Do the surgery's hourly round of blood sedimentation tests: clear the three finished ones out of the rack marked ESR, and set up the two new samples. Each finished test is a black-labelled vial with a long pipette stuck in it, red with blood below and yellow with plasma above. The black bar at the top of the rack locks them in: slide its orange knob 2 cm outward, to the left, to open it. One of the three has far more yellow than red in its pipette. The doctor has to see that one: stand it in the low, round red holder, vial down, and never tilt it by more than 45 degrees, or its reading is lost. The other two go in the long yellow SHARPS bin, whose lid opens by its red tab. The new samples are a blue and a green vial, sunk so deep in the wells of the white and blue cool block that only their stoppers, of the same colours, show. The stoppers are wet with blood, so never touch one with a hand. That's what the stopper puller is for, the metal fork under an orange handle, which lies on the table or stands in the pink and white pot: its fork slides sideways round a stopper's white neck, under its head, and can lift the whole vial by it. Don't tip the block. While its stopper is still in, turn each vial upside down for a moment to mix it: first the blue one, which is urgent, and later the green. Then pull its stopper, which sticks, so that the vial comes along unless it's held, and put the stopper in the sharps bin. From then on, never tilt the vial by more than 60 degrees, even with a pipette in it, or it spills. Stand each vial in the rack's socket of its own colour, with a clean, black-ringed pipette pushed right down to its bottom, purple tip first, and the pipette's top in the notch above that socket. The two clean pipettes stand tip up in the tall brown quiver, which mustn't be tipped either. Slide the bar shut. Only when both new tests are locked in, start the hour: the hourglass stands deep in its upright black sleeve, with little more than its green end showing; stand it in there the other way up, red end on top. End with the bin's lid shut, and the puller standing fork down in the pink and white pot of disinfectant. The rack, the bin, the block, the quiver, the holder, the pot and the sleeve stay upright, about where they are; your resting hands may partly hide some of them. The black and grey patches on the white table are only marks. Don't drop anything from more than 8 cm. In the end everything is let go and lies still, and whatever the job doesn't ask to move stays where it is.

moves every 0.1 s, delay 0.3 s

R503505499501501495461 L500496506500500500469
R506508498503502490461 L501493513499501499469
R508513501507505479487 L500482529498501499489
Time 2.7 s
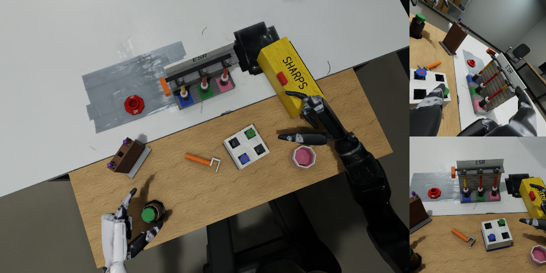C581 R543657288402518513499436577095e620692215 L466666235576521561456448573095e454672131

R509517505511508469500 L500474541496501500500
R508516510513509463500 L501466554495503500500
R505513514514509460500e502489531 L501463562493504499500
R500508516515508460500e485491535 L503465568491504499500
R494505517514508462500 L505468570489504499500
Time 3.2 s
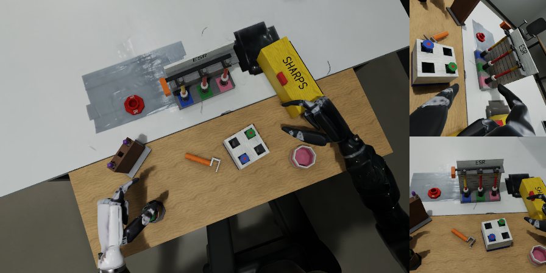C581 R546669291421555528479434572056e624690220 L465660249577524559454456577064e446668145

R490505518513507462500 L502486570481503504500e445374586
R489505521513507461500 L501495577476503503500e475394595
R489504525514508460500e454492528 L499502584476502502500
R488505525513507459500e448496518 L500505589478502502500
R485507523510507462500 L503503580485502502500
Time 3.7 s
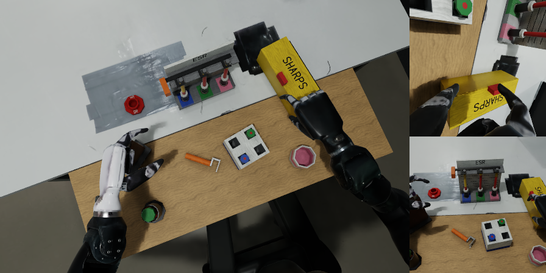C581 R550679301486584553446449566056e617685235 L471653274584528546460477589064e428645178

R485506525511507462500 L510501562494502501500e525474563
R488500526510506468500e461492510 L509500536e517480537
R490497524508504474500e465494504 L503504520498500503500
R492497517504503484500 L500501510
R495497513502502490500 L498499505
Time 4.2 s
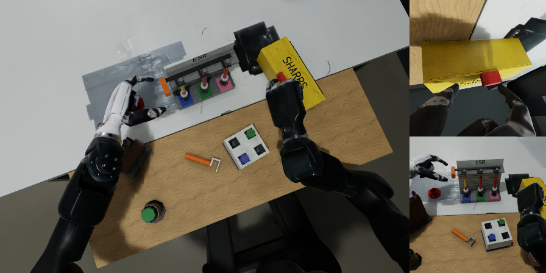C581 R550683314549558566431480569056e599681244 L472658304586537536462497593064e433629206

R497495508502500495500e489500498
R498496504e493502495 Le500492502
R498500499 Le500492502
R499502499
hold
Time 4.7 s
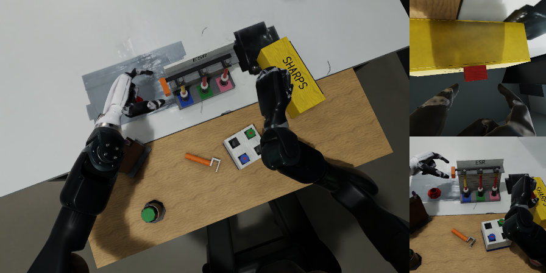C581 R549681320560545566431488571056e591679246 L471659306585538536462498592064e434627210

hold
hold
hold
hold
hold
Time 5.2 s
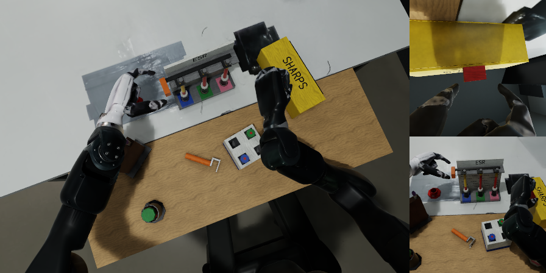C581 R548681320559546566430488571056e590680245 L471659306585539536462497592064e435625211

R503506501 L505503501
R505512502500500499500 L510506502
R509516503 L514511504500500500500
R510516504499501501500e502509486 L515514505
R508509503499501501464e498508487 L509511502500500500461e504495507
R504508498498501501464 L503506500500499500461e501489505
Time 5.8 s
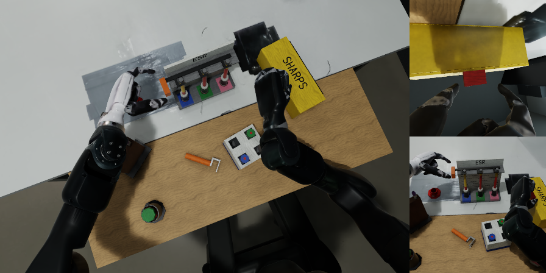C581 R549684321559545567429489570056e590681243 L473659308584538538461496592064e435625212

R498502498499499501488 L499501499500500502487
R498502498498499502491 L499500500500500502489
R500493499493500511491 L494500498500500501489
R502486500487500521491e494497503 L490500496500500501489
R505478503487500525490e495494507 L486501494e495489495
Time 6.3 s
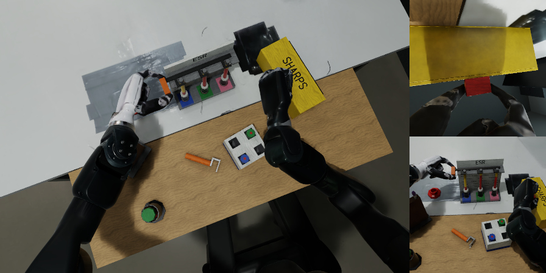C581 R552686322559546566430488571033e591682241 L476663308585538538460497592040e437624214

R508477505488501525490 L485500494e495488495
R510477506487501526490 L488501495
R512477508487501526490 L491500496
R515479510488501525490 L495500498500500500530
R517481511487502524490e519485522 L495500498500500500530
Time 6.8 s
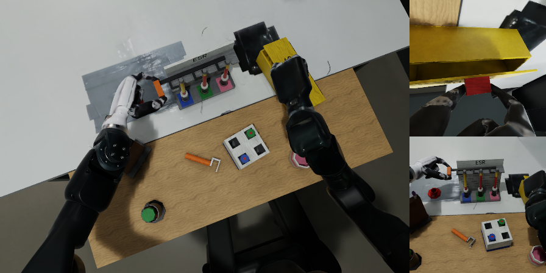C581 R553679323532580551437478574033e591680245 L471663306585538538460497592040e435622212

R519483512487502524490e525484522 L496500499500500501517
R523484514488502524490 L498501500500500501505e501492502
R525486516488502524490 Le501492502
R526488517487503524490
R527493516487503524490e532488512 L500498501
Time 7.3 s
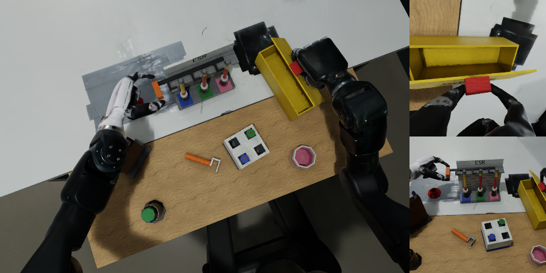C581 R558672325491595529447471580033e597675252 L470663305585538537461498592059e435621212

R528496516487503524490e537488510
R531501516486503522490
R531503516485503523490
R527504514487503522490
R523507512488502520490e527491504
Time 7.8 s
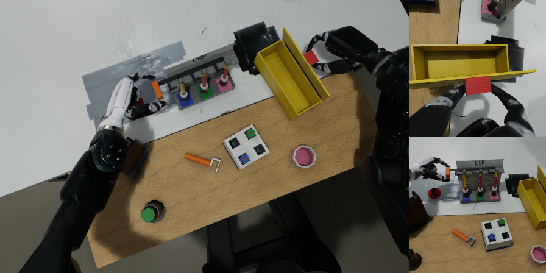C581 R567669330450587506460472587033e608670257 L470663306584539537461497592059e435619212

R515506508492501512490e526492502 Le501493502
R513505506495502504490 Le501493502
R508503503497501500529
R505501501498501500529
R503500501499501500515e509498499
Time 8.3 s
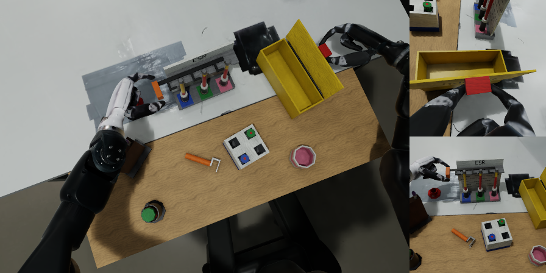C581 R574670334427568494469476592033e616667258 L470663305584539537461498592059e435618213

R501499501500500500505e508498499
R503501500
R502499500
hold
hold
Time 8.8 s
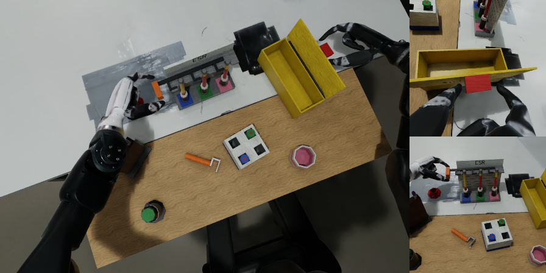C581 R575671335427568493470477592052e619667258 L470663306584539537461497592059e435618213

hold
hold
hold
hold
hold
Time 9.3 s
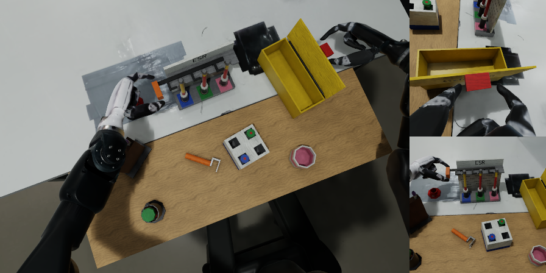C581 R576671335427568493470477592052e619666258 L470663306584539537461497592059e435617213

R504491500 L497492497
R509482500 L494484495
R507476493503499499500 L497479494501504506500
R501472486506499497500e519499495 L503478494502508512500
R486471472516496493500e519508486 L513483492506515522500
R478477461524494487500 L518489489508519529500
R468488462532490483478 L521500485509522533479
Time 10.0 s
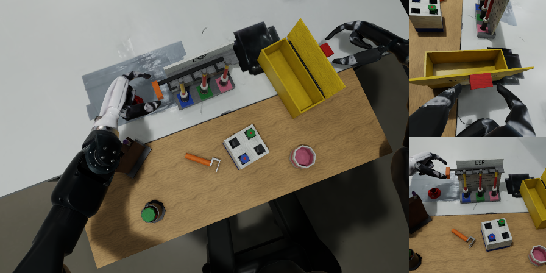C581 R576662332427568494469475592052e622666257 L469657304583545534466493594059e434612211

R461499469537488481478 L521506484511523535479
R458511476538486480490e502515483 L520514484511522535491
R458518482538485480500e505512485 L520518484512521535500
R461526489538486479500 L521522485513521535500
R462529493537487479500 L521525485513521535500
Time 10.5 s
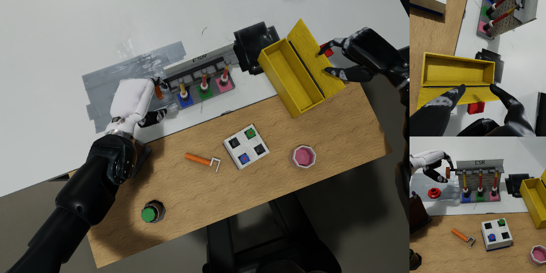C581 R562656319449581530445443561035e626672251 L477659296552583520515467593044e436604213

R459531495535486480500e502501498 L518530488514519535500
R457531497535486480500e503495505 L517534490515517535500
R459531501536487479500 L510545494516510529500e494583489
R459526505537488480500 L508554496514510530500
R454522505535488482500e478491518 L513555507513511528500
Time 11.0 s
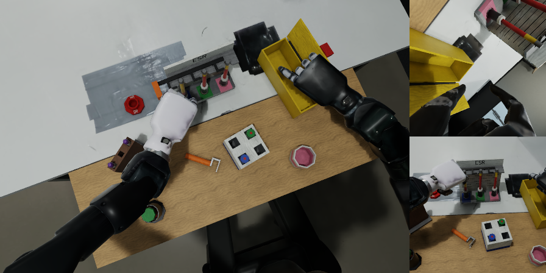C581 R543670317465560572415448502035e625675248 L486668293499591540570472565044e439611216

R447521502533488482500e470490520 L511552518514511527500e525550512
R451510501528490485500 L504543525511506519500
R453501498521492490500 L501537526506502511500
R464494498514495495500 L501522521504502507500
R474493497508497497500 L502511515502501504500e512523499
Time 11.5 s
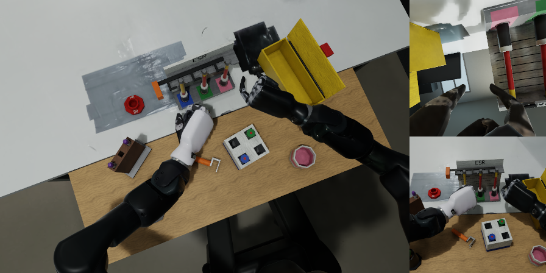C581 R524682321464520591407490465035e618672253 L486690300467567566588496548044e444637217

R485493498504498499500 L501504507e504517494
R492495499 L499505500
R497497501 L501504498
R498498500 L501502499
R497498500
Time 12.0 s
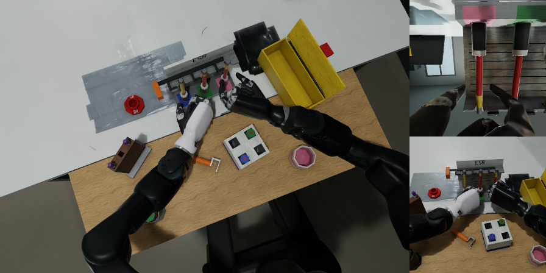C581 R514680320460509591409501460035e610671256 L486695306463562569589501546044e450646219

R498498500
hold
hold
hold
hold
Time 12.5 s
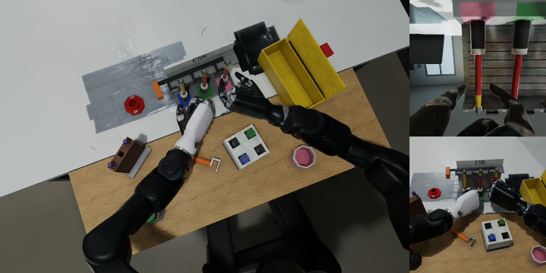C581 R514680320460509591409501460035e609670257 L486696306463562569589501546044e450647219

R498499504 L498501503
R496499507 L496503507
R494499513 L493504513
R492499517 L490505516e509515498
R494498512 L493502512e507517495
R496496506 L495503505
R498497502499500501467 L499503500500500499460
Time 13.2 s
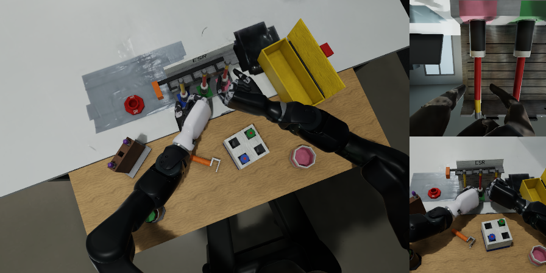C581 R512681324459509591409502459035e607669258 L484697311464561570590502544044e451648220

R500499501499500501467 L500502500500500500460
R500500501499500501494 L500500500501500500485
R500500500499500501494 L500500500500500500485
R500500500500500500494 L499501500500500499485
L499500500
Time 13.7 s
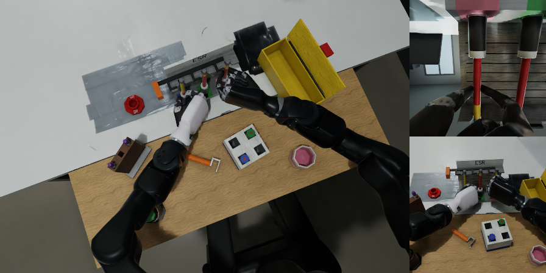C581 R511680326459509591409502459009e605668259 L483697312463561570589501546019e453652219

hold
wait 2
R501495501 L499497499
R502491501 L498493499
R501481501 L498483501
R501472501 L499475502e491494496
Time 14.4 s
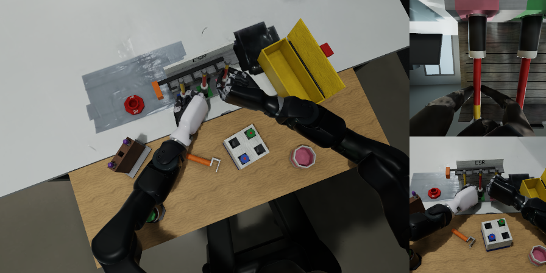C581 R511680326460509591409501459009e605668260 L483697312464562570589501546019e452651218

R504476494 L500473499e490496494
R508485486501501500494 L502477495502499500490
R517491482498501498494 L504487484
R524491480497501497494 L505493475
R540480496492504491494 L494496474501498500490
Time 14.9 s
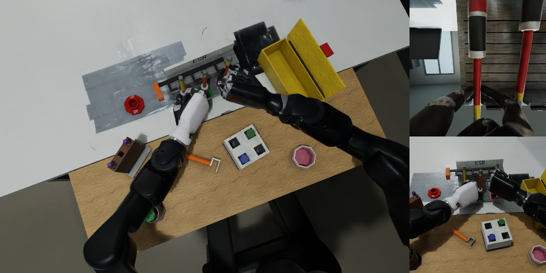C581 R512671324460508591408501460009e609665261 L484690311464562569589500546019e449650216

R550472508486507486494e541452524 L482499476500496500490e484507475
R559467519483511479494e542415539 L469499478500491500490e484508472
R563468523481512472494 L461500478500487499490
R565475527482512469494 L458501480500483500490
R565477532483513471494 L456500484501479501490
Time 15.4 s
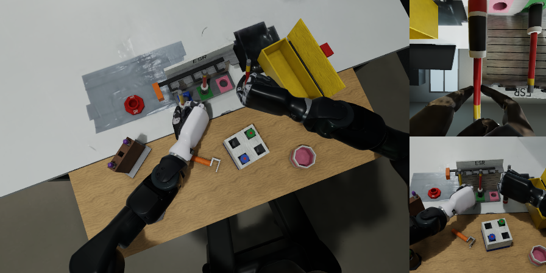C581 R529668318471542586406506466009e621650266 L480687300459561568586500552019e443651208

R557491532489511477494 L459500492501477500490
R548502529493508483494 L461501498500476500490e509517497
R532518520497505491494 L463499510500477499490e515516507
R521531513500502495494 L466500517500478498490
R510541504e492510503 L473499524501485499490
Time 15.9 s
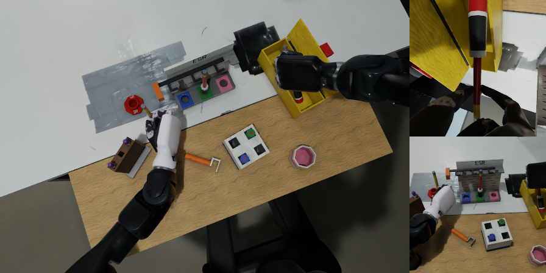C581 R556671324509574566410535472010e626611276 L458688294436561547561501580019e441654202

R506548498e488512504 L480496530502492500490
R502530498 L490496527502495500490
R498513499 L497496522502496500490
R498504500500500500524 L503497516501497500490
R499502500500501500524e493491501 L504497512e514505510
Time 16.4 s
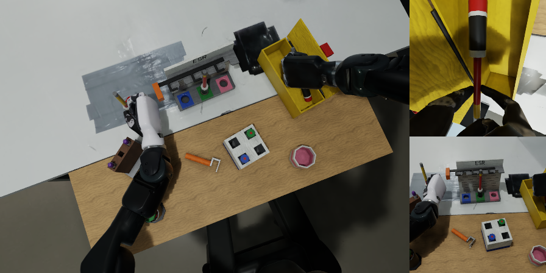C581 R563687327514575565412539474010e623608277 L444690303427562529539502592019e448658209

R500501500500501500514e494490501 L502497507e509505504
R500499501501499499505 L501499502
R498498501
L500498501
L500497502
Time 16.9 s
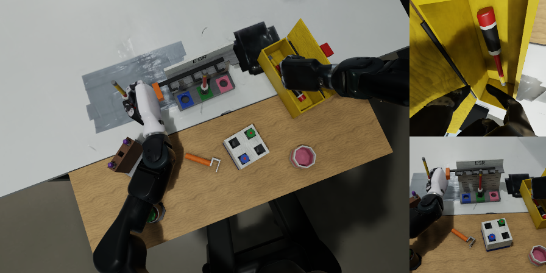C581 R562688327514574565411539475023e621608278 L445689308427562528536500593019e453658213

L500497502
L500498501
hold
hold
R501491499 L501503500500499500490
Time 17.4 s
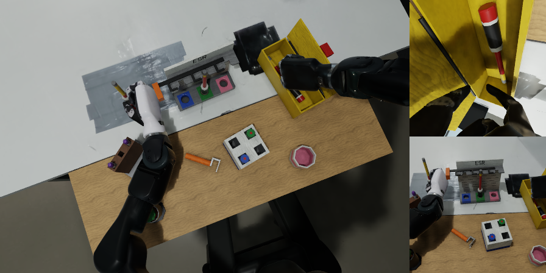C581 R562688327514574565411539475023e621607278 L445689307427562528536500593019e453659213

R502482499 L501506499500499499490
R496474499501499501500 L502508499
R492471500502498502500e496474498 L501509499
R471487494505492506500e488489501 L501510499
R453501491509487509500 L501509499
R440510481511482514500 L500508500
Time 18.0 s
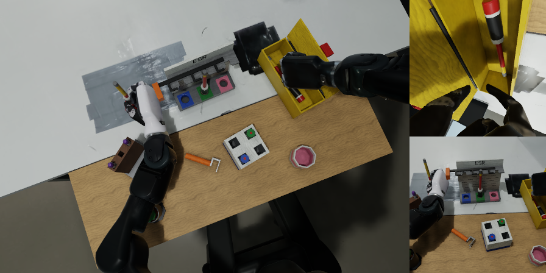C581 R560681326512575566411538473023e620605278 L445691308427562528536500593019e454660213

R436513475511478518500 L500508501
R438509475512479522506 L500509501
R440506478513482524506 L500510500e508510498
R442506479513486524505 L500509499e508510497
R443507480513489524500e479571492 L501510498
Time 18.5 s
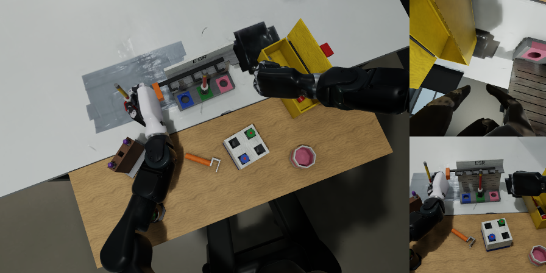C581 R531678322470553579415522453025e614612279 L445695308427562528536500593019e456661213

R449510482511493520500e478573487 L501506499
R459517486506499518500 L501503499
R474522491503500511500
R485524494500501506500
R495517498499502503500
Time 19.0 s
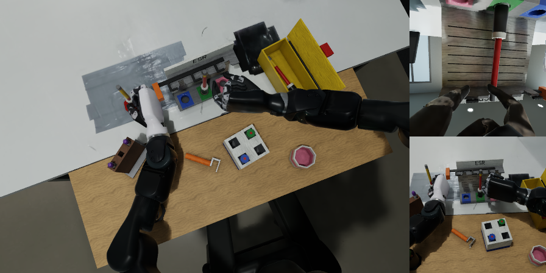C581 R504674316441512580420506440027e605636276 L445697308427562528536500593019e458664213

R500509500
R501504500
hold
R502501501
hold
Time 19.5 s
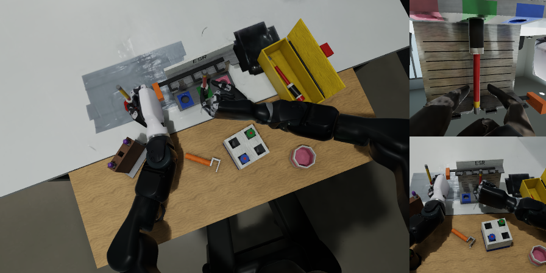C581 R500680314441509581419501441027e600649272 L445697308427562528536500593019e458664213

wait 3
R498501503 L500500500499500499523
R495501506500499499500 L500500500499500499523
R491501511 L504497498499500500514
R488499514499499500500e483510494 L507492496500500501505
R490497510500499500470e489512493 L517493492500500499500
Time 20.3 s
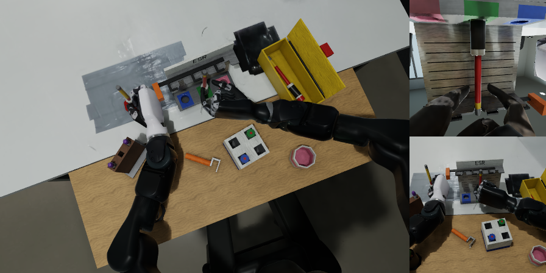C581 R500681315441508580419502441027e599650271 L446698308427563527535500594029e458664213

R495499503498500501470 L521495489499500497500
R499506497498500500495 L530505483495500487500
R499507496498500499495 L536512479492499479500
R499507496498500499495 L539507478489498471500
R499506496e501514492 L542502478486498464500
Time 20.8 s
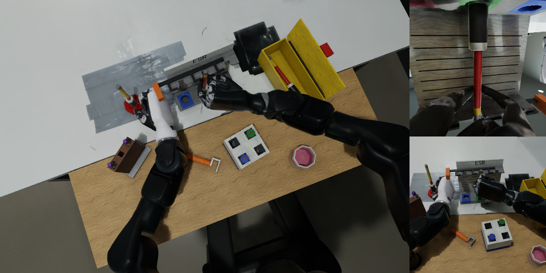C581 R497678320440507580420501440009e596653270 L456698303433570524535501594031e458666211

R500507497e501516491 L539491482486498461500
R501508497497500500495 L536486484486497461500
R500507497 L529485484486495462500
R499506496 L526486483486495461500
R499506497e500511493 L520490478486495462500
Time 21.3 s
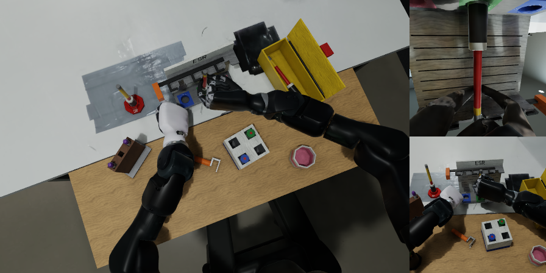C581 R497678320441507580420501440009e596656268 L477701290489599497532506594031e458668208

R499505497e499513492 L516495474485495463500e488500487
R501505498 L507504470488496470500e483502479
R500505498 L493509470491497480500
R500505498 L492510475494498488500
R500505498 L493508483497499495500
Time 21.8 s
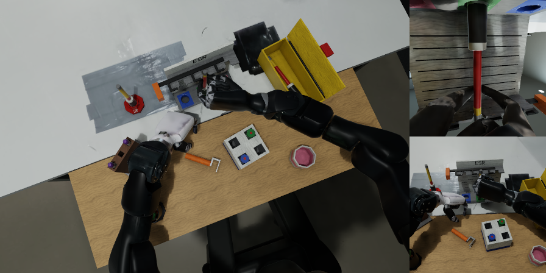C581 R496678320440507580420500440009e596658267 L491695277554580474533509594031e457668206

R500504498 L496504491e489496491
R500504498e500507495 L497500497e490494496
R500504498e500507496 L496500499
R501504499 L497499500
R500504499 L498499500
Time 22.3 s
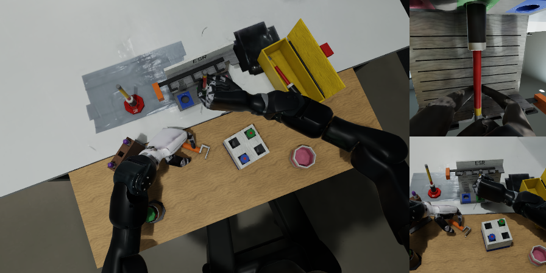C581 R496678319440507580420501440009e596659266 L489699270564571471532510594031e452670198

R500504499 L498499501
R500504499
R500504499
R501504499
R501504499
